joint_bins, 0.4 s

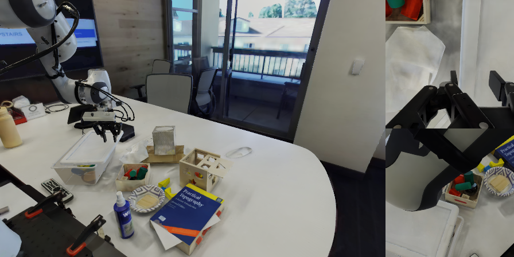R joints 25 42 1 -107 0 150 -7, 567 275 161, 0 0 -100, -52 85 0, 46. Camera -8 -539 658, 78 45 -43, 50 -86 0

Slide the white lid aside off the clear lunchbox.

128 139 128 134 127 131 127 133
